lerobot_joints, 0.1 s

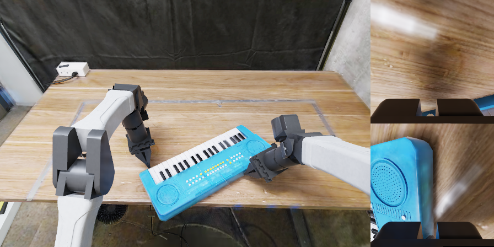R joints 4 104 65 -30 -9 66, 378 -158 36, 36 18 -92, -79 -46 -40, 0. L joints -7 146 132 -84 11 -23, 409 156 28, -16 -17 -97, 31 -94 12, 0. Camera 29 25 621, 69 2 -72, 1 -100 -1
{"right_j1.pos": 4.0, "right_j2.pos": 103.7, "right_j3.pos": 65.3, "right_j4.pos": -29.8, "right_j5.pos": -8.9, "right_j6.pos": 65.9, "right_grip.pos": 0, "left_j1.pos": -6.6, "left_j2.pos": 145.5, "left_j3.pos": 131.8, "left_j4.pos": -84.3, "left_j5.pos": 10.8, "left_j6.pos": -23.0, "left_grip.pos": 0}

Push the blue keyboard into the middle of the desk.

{"right_j1.pos": 4.6, "right_j2.pos": 113.0, "right_j3.pos": 77.9, "right_j4.pos": -32.7, "right_j5.pos": -11.0, "right_j6.pos": 67.4, "right_grip.pos": 0, "left_j1.pos": -5.1, "left_j2.pos": 145.4, "left_j3.pos": 130.5, "left_j4.pos": -84.6, "left_j5.pos": 12.7, "left_j6.pos": -22.0, "left_grip.pos": 0}
